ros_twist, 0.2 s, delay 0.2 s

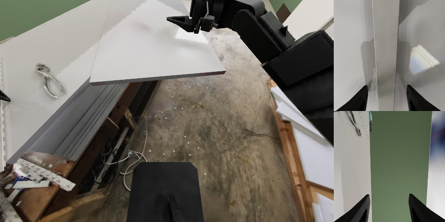R 632 10 396, 0 100 -1, -1 1 100, 47. L 419 570 212, -1 1 -100, -61 79 1, 47. Base. Camera 222 27 513, 50 -3 -87, 0 -100 3

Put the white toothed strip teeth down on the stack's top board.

right_twist: {linear: {x: 0.000, y: 0.000, z: 0.000}, angular: {x: 0.00, y: 0.00, z: 0.00}}
right_gripper: {position: 0.048}
left_twist: {linear: {x: -0.018, y: 0.011, z: 0.032}, angular: {x: 0.01, y: 0.07, z: 0.04}}
left_gripper: {position: 0.048}
cmd_vel: {linear: {x: 0.000, y: 0.000}, angular: {z: 0.00}}
